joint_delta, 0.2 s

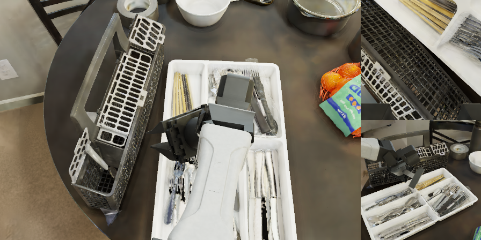R joints -5 117 95 -49 -40 55, 437 100 152, 32 62 -72, -68 -38 -62, 26. Camera 146 -12 759, 49 10 -87, 17 -99 -1

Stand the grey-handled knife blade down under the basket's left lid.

R473555584531572166501
